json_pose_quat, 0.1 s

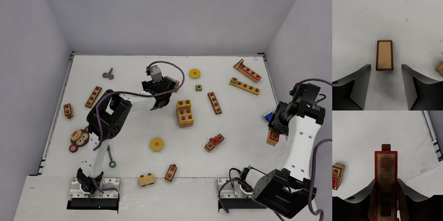R 189 -411 194, 36 -20 -91, -48 -88 1, 32. L 462 79 55, 81 31 -50, 36 -93 1, 54. Camera -167 21 965, 49 -1 -87, 0 -100 1
{"right": {"position": [0.189, -0.411, 0.194], "rotation": [0.055, 0.947, -0.242, 0.204], "gripper": 0.032}, "left": {"position": [0.462, 0.079, 0.055], "rotation": [0.086, -0.850, -0.162, -0.493], "gripper": 0.054}}

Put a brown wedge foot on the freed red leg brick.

{"right": {"rotation": [0.055, 0.946, -0.244, 0.204], "gripper": 0.000}, "left": {"position": [0.465, 0.080, 0.050], "rotation": [0.085, -0.850, -0.159, -0.495], "gripper": 0.053}}
